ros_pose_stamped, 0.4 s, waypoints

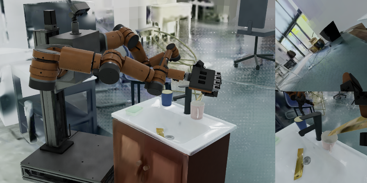R 766 -22 219, -7 75 -66, -81 34 48, 6, tips -96 -83 139, -86 -99 138, -51 -98 130, -37 -91 43, -19 -109 35. L 439 510 47, 94 0 -35, 1 -100 2, 151, tips -94 46 167, -183 208 115, -160 232 111, -37 91 42, -19 109 35. Camera 942 -1677 778, -32 88 -34, 94 34 0
right_pose: {position: {x: 0.7656, y: -0.0218, z: 0.2192}, orientation: {x: -0.427, y: 0.803, z: 0.382, w: 0.160}}
right_gripper: {position: 0.0060}
right_thumb: {thumb_x: -0.0955, thumb_y: -0.0832, thumb_z: 0.1389}
right_index: {index_x: -0.0864, index_y: -0.0988, index_z: 0.1377}
right_middle: {middle_x: -0.0511, middle_y: -0.0983, middle_z: 0.1303}
right_ring: {ring_x: -0.0374, ring_y: -0.0905, ring_z: 0.0426}
right_little: {little_x: -0.0186, little_y: -0.1089, little_z: 0.0354}
left_pose: {position: {x: 0.4386, y: 0.5103, z: 0.0473}, orientation: {x: 0.823, y: 0.008, z: 0.568, w: 0.005}}
left_gripper: {position: 0.1510}
left_thumb: {thumb_x: -0.0942, thumb_y: 0.0461, thumb_z: 0.1668}
left_index: {index_x: -0.1832, index_y: 0.2077, index_z: 0.1153}
left_middle: {middle_x: -0.1598, middle_y: 0.2319, middle_z: 0.1109}
left_ring: {ring_x: -0.0372, ring_y: 0.0908, ring_z: 0.0423}
left_little: {little_x: -0.0187, little_y: 0.1094, little_z: 0.0348}

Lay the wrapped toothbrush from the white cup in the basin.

right_pose: {position: {x: 0.7401, y: -0.0390, z: 0.2564}, orientation: {x: -0.496, y: 0.807, z: 0.316, w: 0.057}}
right_gripper: {position: 0.0053}
right_thumb: {thumb_x: -0.0956, thumb_y: -0.0832, thumb_z: 0.1390}
right_index: {index_x: -0.0867, index_y: -0.0994, index_z: 0.1383}
right_middle: {middle_x: -0.0513, middle_y: -0.0986, middle_z: 0.1303}
right_ring: {ring_x: -0.0374, ring_y: -0.0905, ring_z: 0.0428}
right_little: {little_x: -0.0186, little_y: -0.1089, little_z: 0.0355}
left_index: {index_x: -0.1830, index_y: 0.2076, index_z: 0.1156}
left_middle: {middle_x: -0.1594, middle_y: 0.2316, middle_z: 0.1114}
left_ring: {ring_x: -0.0373, ring_y: 0.0909, ring_z: 0.0422}
left_little: {little_x: -0.0188, little_y: 0.1094, little_z: 0.0344}
